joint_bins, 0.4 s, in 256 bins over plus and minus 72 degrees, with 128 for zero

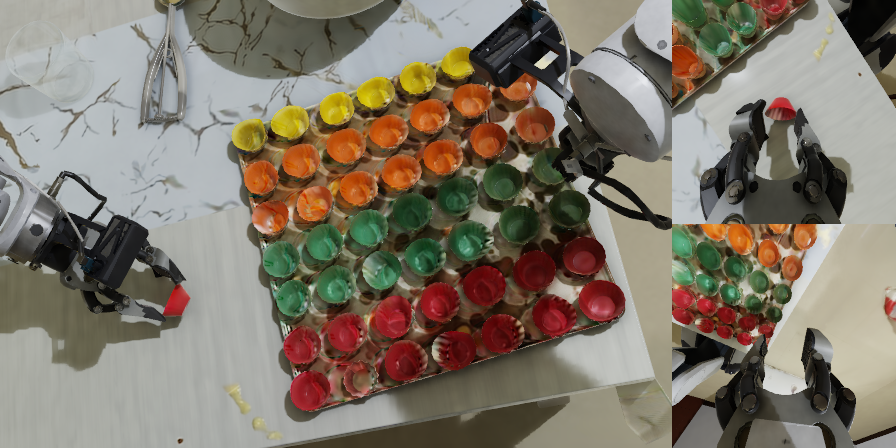R joints -1 -14 -4 -114 -7 10 65, 388 -303 152, 23 13 -97, 51 -86 0, 51. L joints 4 -64 41 -48 91 -44 66, 380 176 37, -42 -57 -70, -82 56 3, 35. Camera 103 -218 874, 34 20 -92, -15 -95 -27

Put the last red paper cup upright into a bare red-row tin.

128 128 128 128 128 128 128 110 101 136 127 63 47 128 17 71
